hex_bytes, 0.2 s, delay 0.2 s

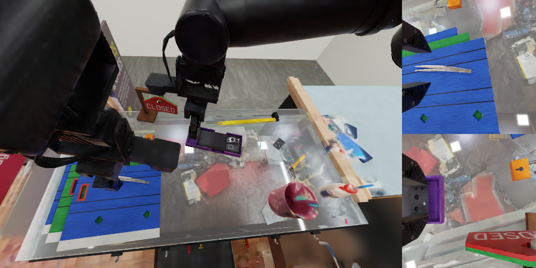R 10 435 266, 0 100 0, 20 0 98, 45. L -184 393 102, -21 98 2, -8 0 -100, 45. Camera 656, 6 86 50, 100 -7 0

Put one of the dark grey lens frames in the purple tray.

7FF803852800800800AA7800800800800800800915
